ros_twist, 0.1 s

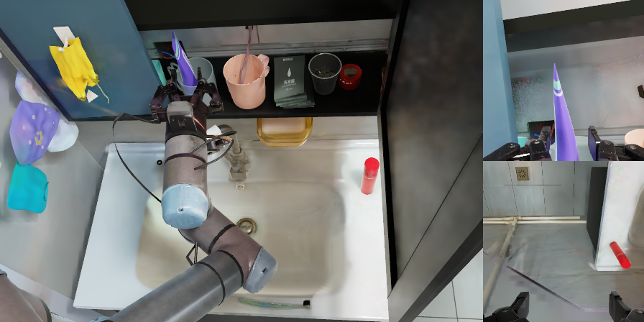R 371 -367 427, 50 0 -87, 2 100 1, 88. L 595 244 447, 99 13 -6, 12 -99 -11, 45. Camera -1 -8 1181, 47 15 -87, 7 -99 -13

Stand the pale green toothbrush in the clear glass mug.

right_twist: {linear: {x: 0.000, y: 0.000, z: 0.000}, angular: {x: 0.00, y: 0.00, z: 0.00}}
right_gripper: {position: 0.088}
left_twist: {linear: {x: -0.211, y: 0.028, z: -0.044}, angular: {x: -0.20, y: 0.37, z: -0.40}}
left_gripper: {position: 0.045}
